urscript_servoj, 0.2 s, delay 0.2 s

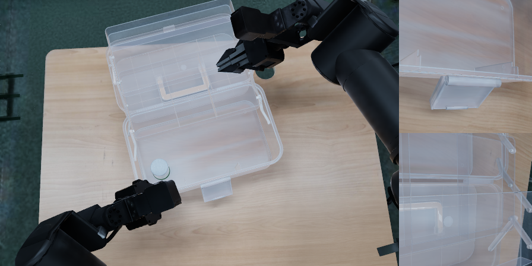R joints -45 -18 48 -48 5 -7 69, 499 -61 172, -8 67 -74, 98 17 5, 4. L joints 20 29 -29 -115 -27 30 -36, 256 73 90, 32 -52 -79, -93 -33 -16, 9. Camera 149 11 965, 26 -1 -97, -5 -100 0
servoj([-0.7788, -0.3221, 0.8310, -0.8413, 0.0911, -0.1189, 1.2073]) # right
rq_move(245) # right
servoj([0.3505, 0.5024, -0.5124, -2.0088, -0.4755, 0.5275, -0.6327]) # left
rq_move(234) # left

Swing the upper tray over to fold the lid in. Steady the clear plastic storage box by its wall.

servoj([-0.7476, -0.3617, 0.8237, -0.9474, 0.0832, -0.0585, 1.2148]) # right
rq_move(255) # right
servoj([0.3494, 0.5024, -0.5127, -2.0079, -0.4753, 0.5270, -0.6340]) # left
rq_move(255) # left
